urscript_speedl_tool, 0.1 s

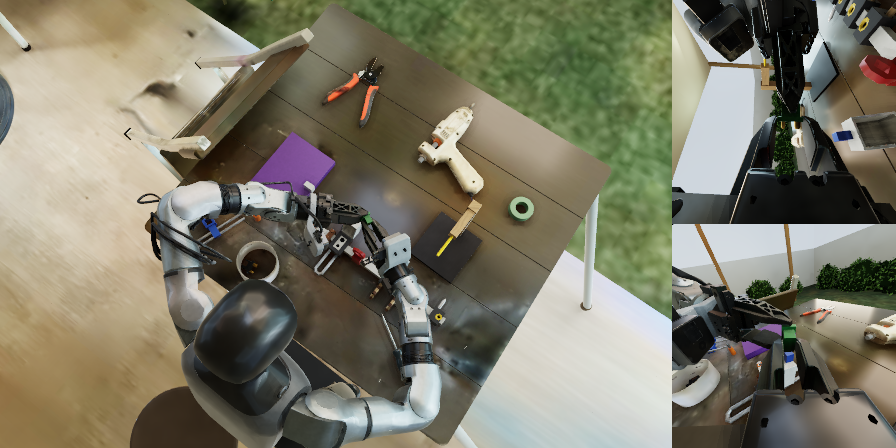R 55 1109 338, -45 8 89, 88 20 43, 11. L 40 1105 355, 98 21 -7, -21 98 -5, 27. Camera 1237, -1 96 29, 100 1 0

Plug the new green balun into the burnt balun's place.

speedl(in_tool([-0.011, -0.006, 0.004, 0.02, -0.09, -0.01]), a=5) # right
rq_move(255) # right
speedl(in_tool([0.000, 0.000, 0.000, 0.01, -0.02, 0.00]), a=5) # left
rq_move(99) # left
